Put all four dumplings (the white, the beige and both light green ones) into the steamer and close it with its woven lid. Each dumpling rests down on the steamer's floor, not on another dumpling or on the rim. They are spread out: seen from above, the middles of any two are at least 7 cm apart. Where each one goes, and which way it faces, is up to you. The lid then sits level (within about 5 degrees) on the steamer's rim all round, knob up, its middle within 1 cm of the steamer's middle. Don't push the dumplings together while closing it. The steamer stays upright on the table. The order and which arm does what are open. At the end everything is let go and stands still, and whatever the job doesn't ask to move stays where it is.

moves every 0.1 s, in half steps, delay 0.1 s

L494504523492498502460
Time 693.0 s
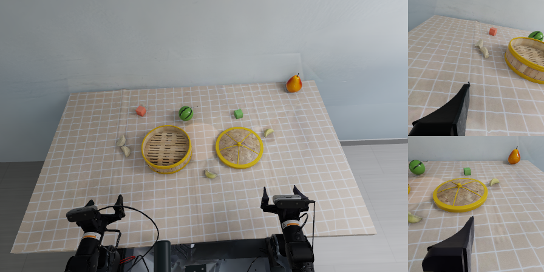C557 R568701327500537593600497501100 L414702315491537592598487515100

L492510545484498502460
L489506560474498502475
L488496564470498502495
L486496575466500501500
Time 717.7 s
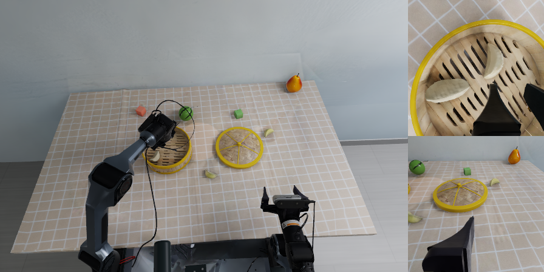C557 R568701327500537593600497501100 L456717384483594530557485581037

L573484445496498485500
L577486443496498485500
L577486443494496484500
L576488445494496484500
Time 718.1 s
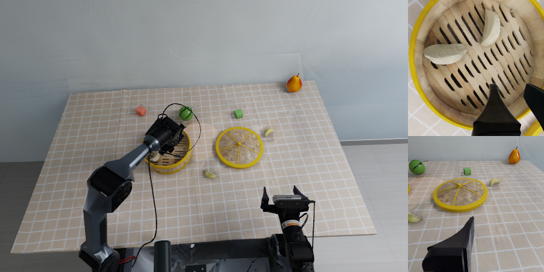C557 R568701327500537593600497501100 L467713377491595529556481581037

L577488443494498484500
L577490443494498484500
L577490443493498486500
L577494443490498486500
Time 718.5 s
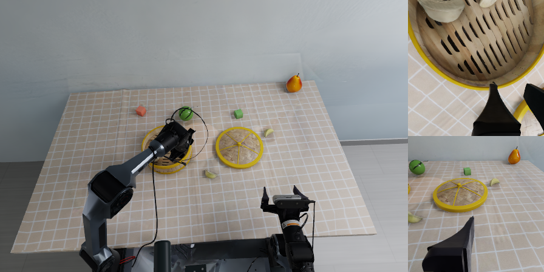C557 R568701327500537593600497501100 L479711369499596527553477582037

L578496441490498486500
L578494444490496486500
L581502448489496488500
L579510450488496489500
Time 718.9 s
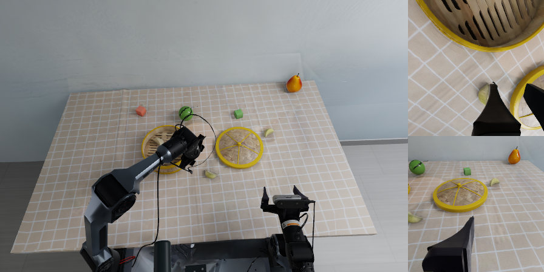C557 R568701327500537593600497501100 L491710360506597523551477583037

L573520452487498491500
L551520464489498495500
L538526472489498498500
L532532481490498501500
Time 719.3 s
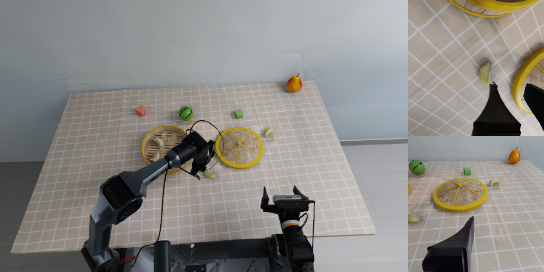C557 R568701327500537593600497501100 L501711354510598519550479584037

L529534481490498501500
L523534484490498501500
L517532490492498502500
L512528493493500503500
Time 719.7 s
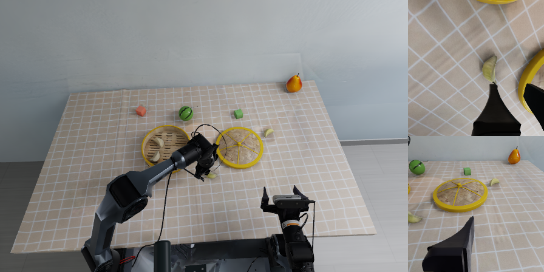C557 R568701327500537593600497501100 L504716353510598515549482585037

L512526493495500504500
L510524492
L510522492495500504500
L509522494
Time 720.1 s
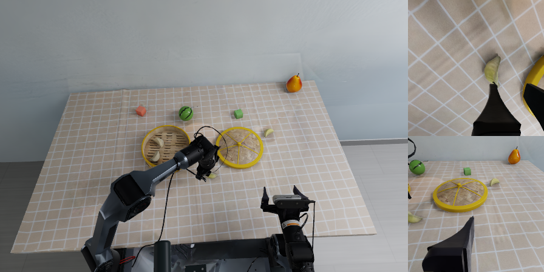C557 R568701327500537593600497501100 L505719353509599514549484585037

L509518494
L507512493
L509508494
L507506493
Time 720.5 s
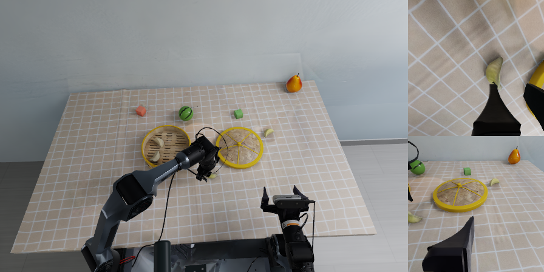C557 R568701327500537593600497501100 L505721353508599513550485586037

L507506493
L506506494
L502504497
hold
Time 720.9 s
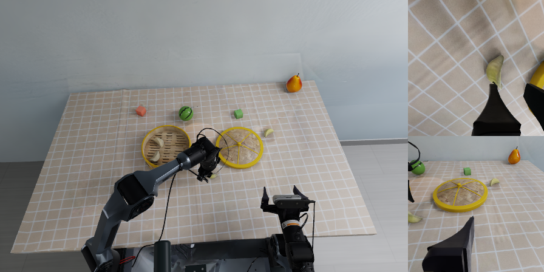C557 R568701327500537593600497501100 L506722352507599512550486586037

hold
hold
hold
L498522499491496492515
L498538496486494486515
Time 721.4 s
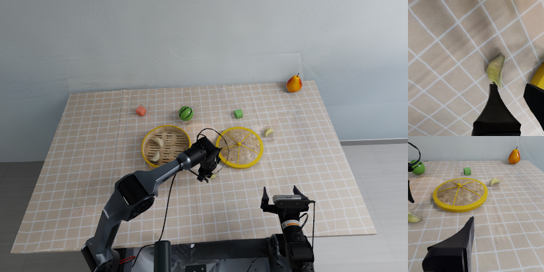C557 R568701327500537593600497501100 L506722352508599511549486586041

L495542497485494487508
L494542506491496492500
L496538507496498495500
L497534508499498494500
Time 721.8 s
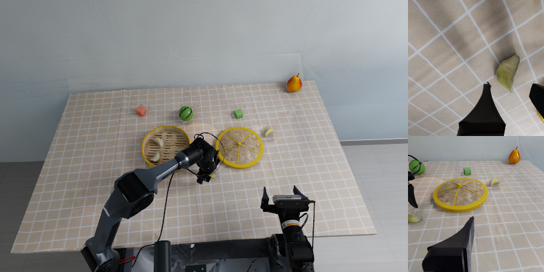C557 R568701327500537593600497501100 L506728350513599504545491589052

L497530508
L497526508
L497524508499500497500
L494524508
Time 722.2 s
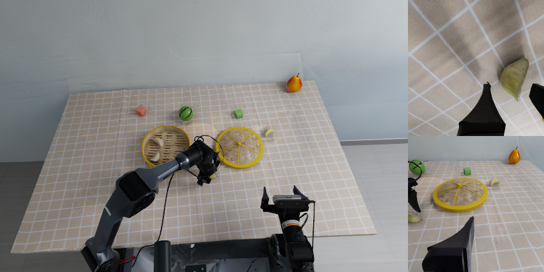C557 R568701327500537593600497501100 L506732350514599503545491589052

L494524508499498497500
L494520508
L494514508
L496508507
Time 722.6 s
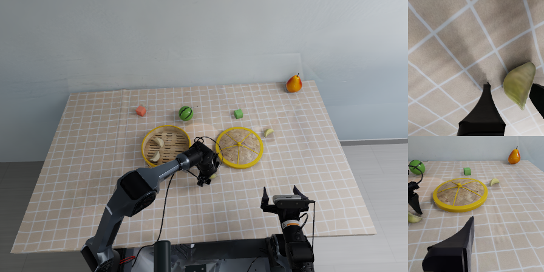C557 R568701327500537593600497501100 L506734350515599502544492589052

L496506507
L494506508
L496506507
L495504504
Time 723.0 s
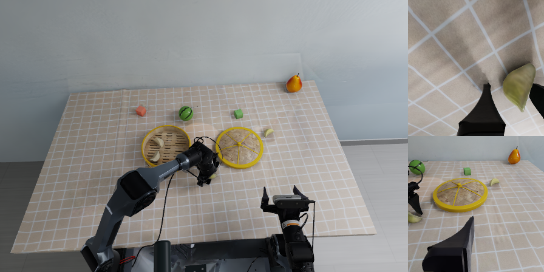C557 R568701327500537593600497501100 L506735350516599502544491590052

L496504502
L496504502
L496504502
L496504502500500500460
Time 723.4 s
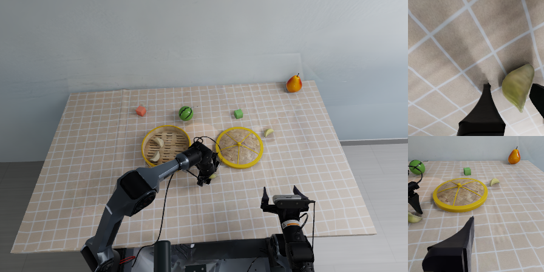C557 R568701327500537593600497501100 L506735350516599502544491590052

L497504501500500500460
L500504500500500500462
L501502498500500500477
L501502498499500502478
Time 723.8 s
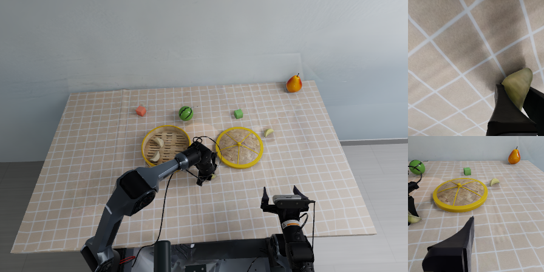C557 R568701327500537593600497501100 L506735351516599503543490590022

L501502498499500502479
L501500498498500499479
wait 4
L497474498
L493448496
L475414505
L461384515503500495490
L439376534507498490490
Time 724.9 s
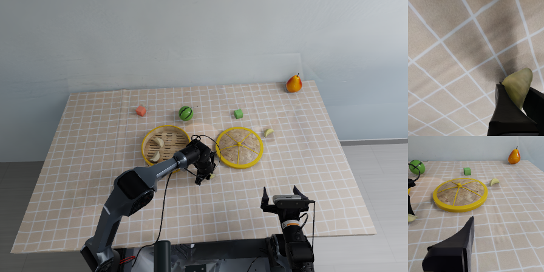C557 R568701327500537593600497501100 L503730351515599501544493590021

L421386543506498487490
L417414545505498489490
L420436540504498491490
L426450535504498491490
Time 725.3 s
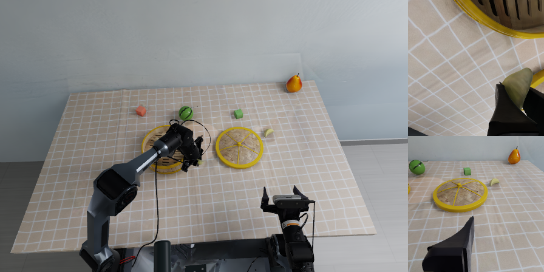C557 R568701327500537593600497501100 L491715359521598504541488590021

L428460531504498491490
L427466533505498489490
L429470534507498490490
L436484531506498492490
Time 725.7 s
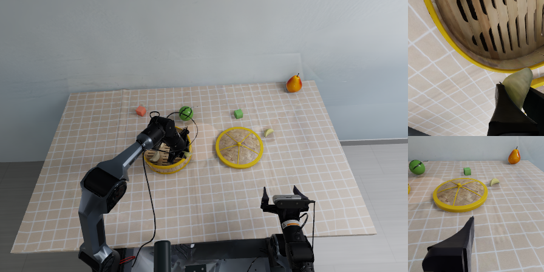C557 R568701327500537593600497501100 L478712365525597505538485591021

L445498528503498495490
L461516522501500496490
L474530517499500497490
L487524508
